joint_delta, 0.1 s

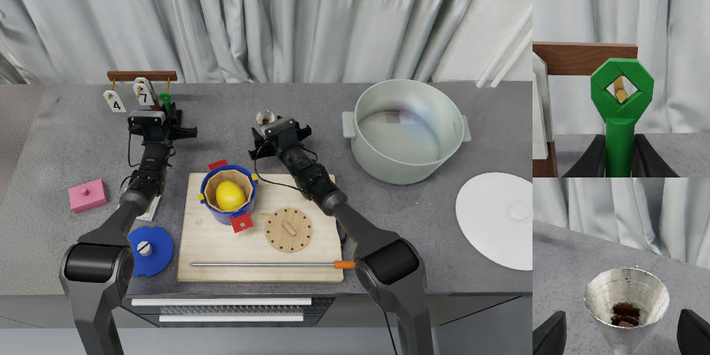R joints 27 127 -97 -3 -10 3, 580 4 95, 86 44 -27, 46 -89 1, 68. L joints -4 120 -81 0 -31 -1, 612 249 129, 100 -7 -6, -7 -100 0, 14. Camera 3 -2 870, 48 1 -87, 0 -100 -1

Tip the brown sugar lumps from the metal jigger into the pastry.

R498519461473521523499 L501507490500508502493
